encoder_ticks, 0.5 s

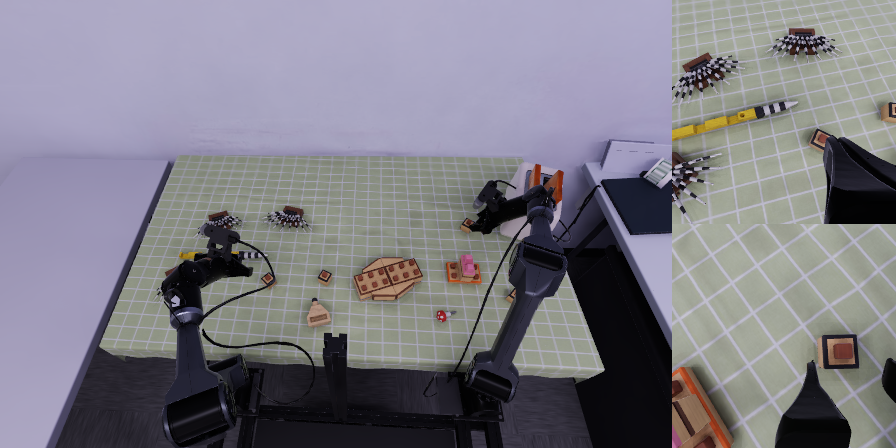R joints -24 130 -105 35 66 -90, 487 -382 59, 30 41 -86, 80 -59 0, 53. L joints 23 55 -41 -35 49 53, 262 302 199, 64 -18 -75, -27 -96 0, 0. Camera -195 18 1016, 57 4 -82, 3 -100 -2
1780,3529,853,2445,2800,1026,53,2308,2672,1577,1647,2608,2657,0

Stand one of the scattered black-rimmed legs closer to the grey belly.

1777,3537,853,2446,2797,1019,53,2308,2672,1577,1647,2608,2657,0
